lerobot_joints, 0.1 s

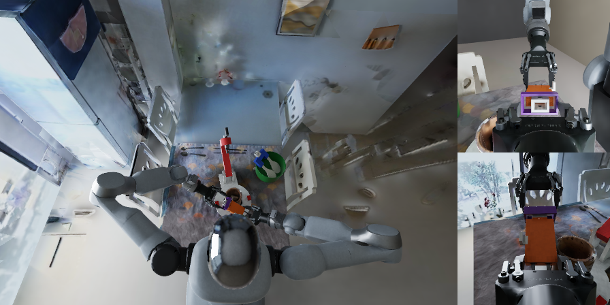R joints 38 12 -124 135 50 5 -1, 269 -58 177, 32 80 -50, 93 -37 0, 54. L joints 142 37 -70 -104 -66 -23 49, 302 25 216, -32 -85 -43, -93 36 -1, 65. Camera -87 26 1425, 50 -1 -87, 3 -100 2
{"right_j1.pos": 37.9, "right_j2.pos": 12.2, "right_j3.pos": -124.4, "right_j4.pos": 134.9, "right_j5.pos": 50.3, "right_j6.pos": 4.5, "right_j7.pos": -1.2, "right_grip.pos": 53, "left_j1.pos": 142.3, "left_j2.pos": 37.5, "left_j3.pos": -69.6, "left_j4.pos": -104.0, "left_j5.pos": -65.5, "left_j6.pos": -23.4, "left_j7.pos": 48.6, "left_grip.pos": 64}

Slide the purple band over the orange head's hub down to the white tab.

{"right_j1.pos": 37.9, "right_j2.pos": 12.2, "right_j3.pos": -124.4, "right_j4.pos": 134.9, "right_j5.pos": 50.3, "right_j6.pos": 4.5, "right_j7.pos": -1.2, "right_grip.pos": 13, "left_j1.pos": 142.5, "left_j2.pos": 37.6, "left_j3.pos": -69.6, "left_j4.pos": -104.1, "left_j5.pos": -65.5, "left_j6.pos": -23.3, "left_j7.pos": 48.4, "left_grip.pos": 24}
